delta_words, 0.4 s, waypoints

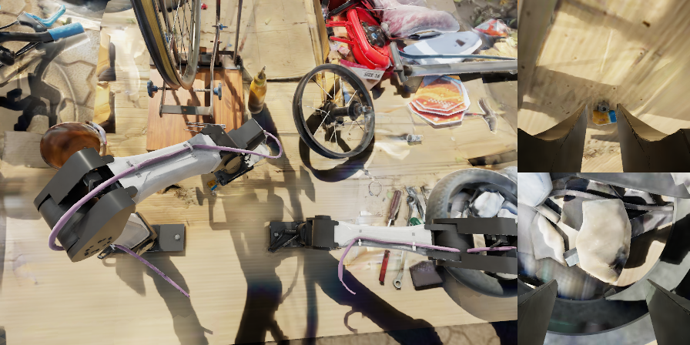R 763 618 -24, 44 89 14, 29 1 -96, 85. L -19 701 180, 14 99 10, 53 1 -85, 28. Camera 712, 12 96 26, 99 -12 0

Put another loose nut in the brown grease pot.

R right 0 close 1 L left 11 down 9 near 7 tipnear 1 tipleft 2 open 1
